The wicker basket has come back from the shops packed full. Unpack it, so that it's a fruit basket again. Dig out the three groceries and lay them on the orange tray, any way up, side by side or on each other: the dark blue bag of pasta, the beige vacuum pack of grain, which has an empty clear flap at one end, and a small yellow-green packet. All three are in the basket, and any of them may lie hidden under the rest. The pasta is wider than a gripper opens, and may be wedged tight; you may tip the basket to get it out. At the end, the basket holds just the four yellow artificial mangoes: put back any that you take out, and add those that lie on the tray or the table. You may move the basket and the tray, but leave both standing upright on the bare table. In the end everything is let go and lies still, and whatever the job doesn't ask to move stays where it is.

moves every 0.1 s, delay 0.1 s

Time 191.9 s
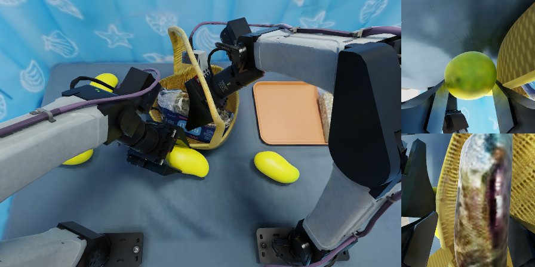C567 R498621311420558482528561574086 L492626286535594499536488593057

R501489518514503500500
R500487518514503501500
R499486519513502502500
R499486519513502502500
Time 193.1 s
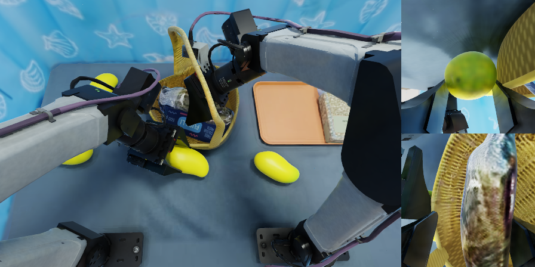C567 R498619315421560491530552580087 L492626286535594499536488593057

hold
hold
hold
R499503498
R498506498
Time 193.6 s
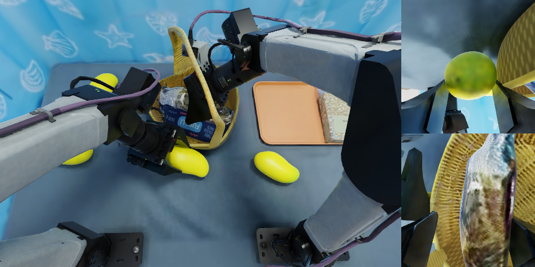C567 R498619315420560491530551580087 L492626286535594499536488593057

R498509498499499500489
R498511498498500500489
R499513497498500500493
R498515496497500500492
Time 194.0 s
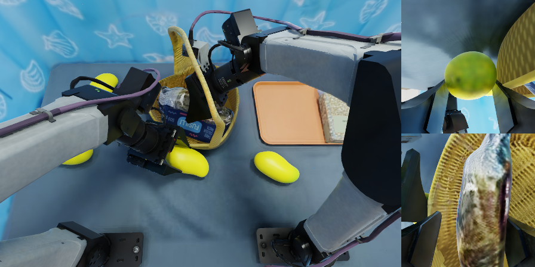C567 R497619316420559493530550582076 L492626286535594499536488593057

R498516496497500499492
R498516495496500499495
R499515494495500499500
R499514494495500498500
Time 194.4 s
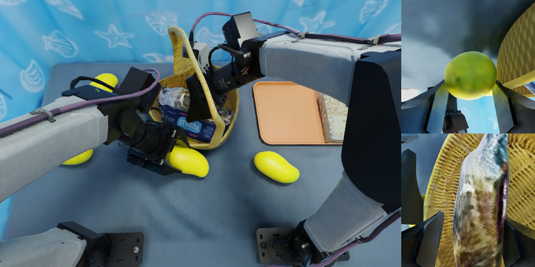C567 R497621316419559494529549582069 L492626286535594499536488593057

R499513494495499498460
R499513494495499498460
R499512492494499499460
R499512491493499499460
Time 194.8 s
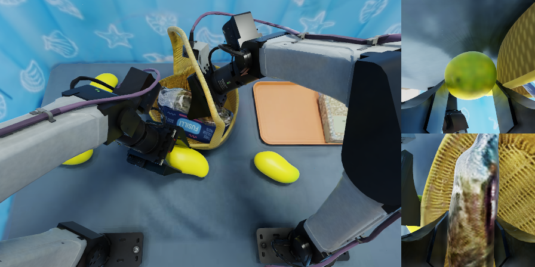C567 R497621317419559495530547583050 L492626286535594499536488593057

R499512491493499499460
R499511491493499499460
R499510492494499499490
R500510492495499498490
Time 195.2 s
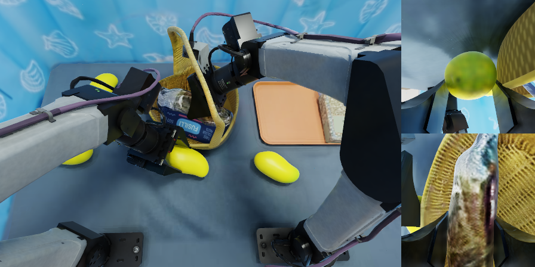C567 R497621317419558495530548582049 L492626286535594499536488593057

R500510492495499498490
R500510492495499498490
R500510492495499498490
R500510492495499498490
R500510492495499498490
R500510492495499498490
R500510492495499498490
R500510492495499498490
R500510492495499498490
R500510492495499498490
R500510492495499498490
R499503495496499500490
R498497499497500502490
R498488504496503504490
R498479509495506507490
R498469513491512510490
R499460517488516513490
R499454518486518515490
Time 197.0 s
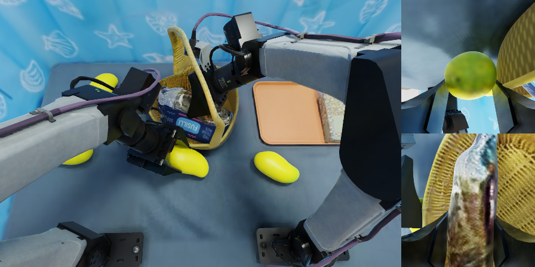C567 R497620318418557496535556575049 L492626286535594499536488593057

R500449520489518516490
R500453518494515514490
R501457514498512511490
R500458512503507510490
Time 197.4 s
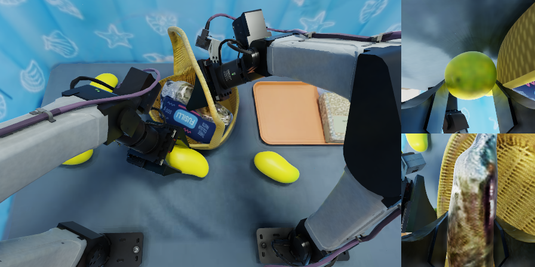C567 R497618320414552501543570558049 L492626286535594499536488593057

R500458510506504509490
R500459509507503508490
R500459509508502508490
R500459509509502508490
